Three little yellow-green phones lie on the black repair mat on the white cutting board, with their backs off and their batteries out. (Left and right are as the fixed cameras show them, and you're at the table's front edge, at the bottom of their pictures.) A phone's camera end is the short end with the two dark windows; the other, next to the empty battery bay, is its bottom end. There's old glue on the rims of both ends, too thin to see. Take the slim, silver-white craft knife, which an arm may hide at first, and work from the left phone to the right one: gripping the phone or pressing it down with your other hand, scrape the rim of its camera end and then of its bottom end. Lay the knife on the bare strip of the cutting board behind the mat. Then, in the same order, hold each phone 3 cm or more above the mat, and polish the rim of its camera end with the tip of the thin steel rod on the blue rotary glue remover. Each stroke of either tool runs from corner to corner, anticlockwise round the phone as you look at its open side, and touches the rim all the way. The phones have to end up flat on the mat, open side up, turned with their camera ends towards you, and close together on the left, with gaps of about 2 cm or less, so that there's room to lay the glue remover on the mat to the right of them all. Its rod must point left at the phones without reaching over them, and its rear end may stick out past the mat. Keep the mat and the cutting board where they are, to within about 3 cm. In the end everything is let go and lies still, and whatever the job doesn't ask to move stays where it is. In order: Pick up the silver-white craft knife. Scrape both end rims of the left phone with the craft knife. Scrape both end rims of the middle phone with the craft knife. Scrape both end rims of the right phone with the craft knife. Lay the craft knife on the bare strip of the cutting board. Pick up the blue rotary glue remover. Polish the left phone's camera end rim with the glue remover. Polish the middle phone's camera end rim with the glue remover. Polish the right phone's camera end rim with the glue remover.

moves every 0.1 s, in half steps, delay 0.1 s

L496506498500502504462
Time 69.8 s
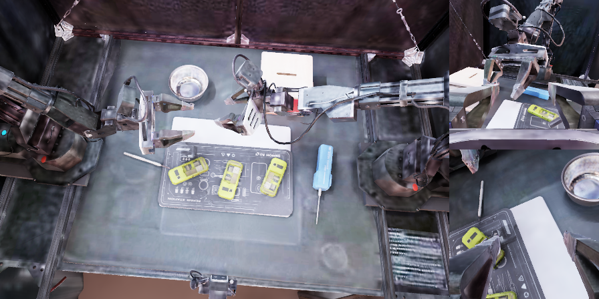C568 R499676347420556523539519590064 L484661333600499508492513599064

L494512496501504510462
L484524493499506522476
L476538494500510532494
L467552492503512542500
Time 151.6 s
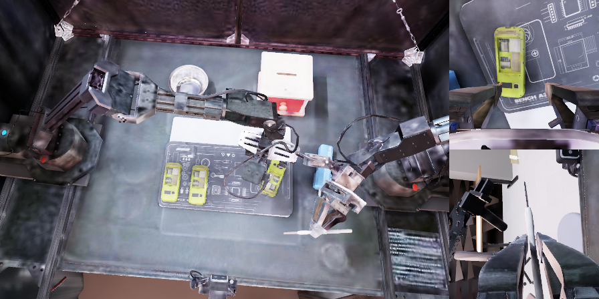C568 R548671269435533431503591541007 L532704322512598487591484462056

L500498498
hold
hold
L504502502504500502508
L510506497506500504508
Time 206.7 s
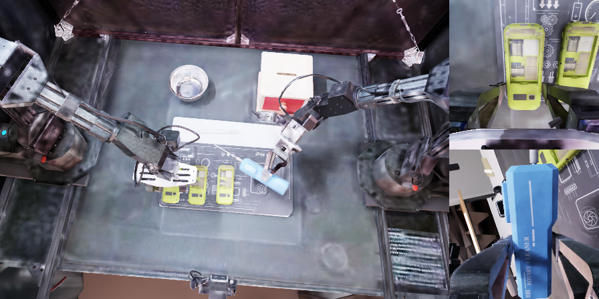C568 R527692306440549437533587535035 L466710305502600498400502504046

L490518507
L488514507
L490514507
L490514507
L489514509
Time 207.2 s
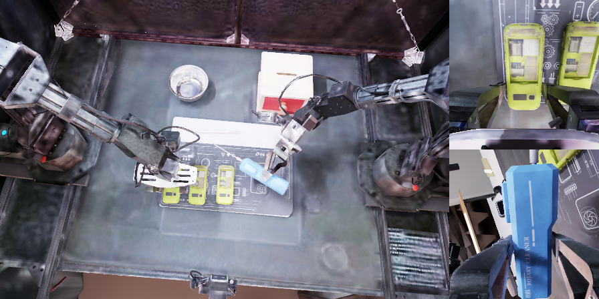C568 R527692306440549437533587536035 L466711305501600498400501504046

L492508507
L496506506
L498504502
L498500502
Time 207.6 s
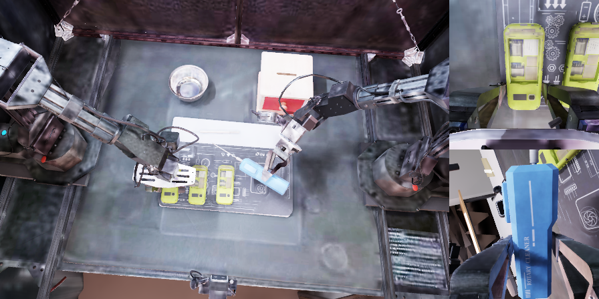C568 R527692306440549437533587536035 L465712305500600499400500505046

L500500500
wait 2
L504500500500500500514
L508500499500500500505
L508490499
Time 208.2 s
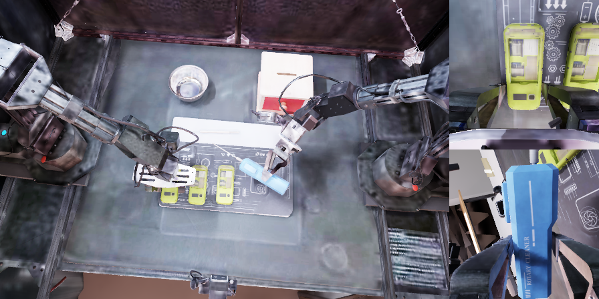C568 R527692306440549437533587536035 L465713305500600499400500505054

L510480499
L510464499
L510450497
L514452497
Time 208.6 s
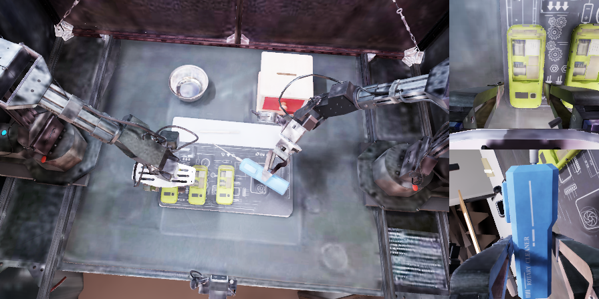C568 R527692306440549437533587536035 L464710306498600500400498505051

L516460497498500494500
L530474496
L546482495
L548490497498502496500
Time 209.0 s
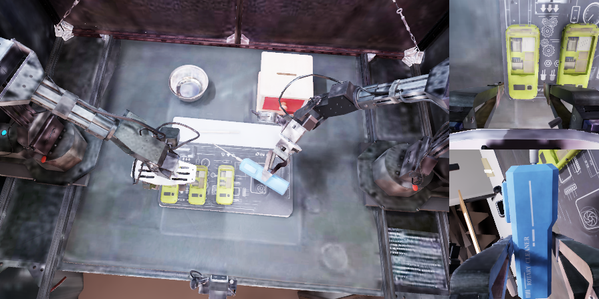C568 R527692306440549437533587536035 L467705305499600499400499506051

L544496499
L530496498
L518494499
L514492497
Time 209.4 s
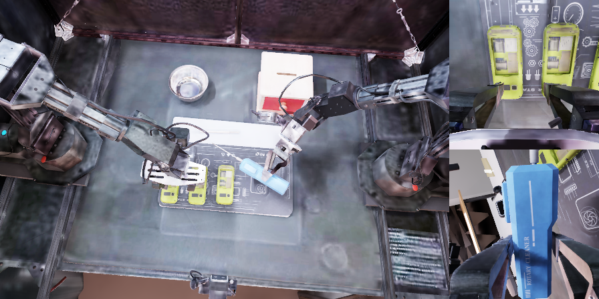C568 R527692306440549437533587536035 L471706305499600499400499507051

L512494499
L510494499
L510494499
L508494499
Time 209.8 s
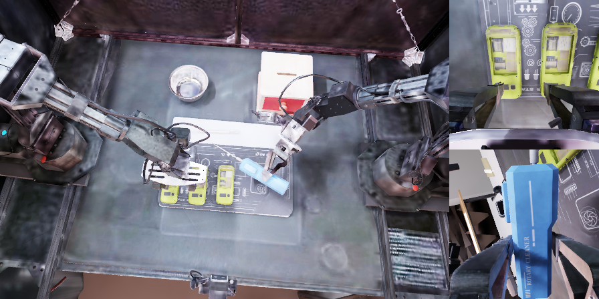C568 R527692306440549437533587536035 L472706305500600499400500507051

L504496500
L504498500
hold
hold
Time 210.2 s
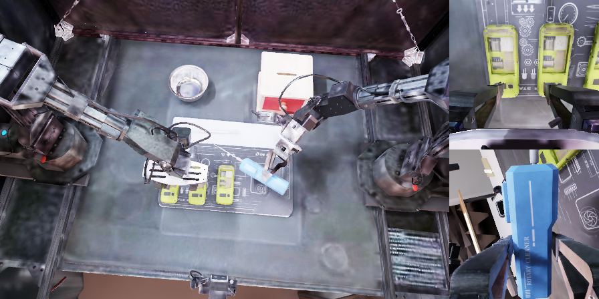C568 R527692306440549437533587536035 L473705305500600498400500506051

hold
hold
L504502500500500500511
L510502499500500500511
L522506501500500500506
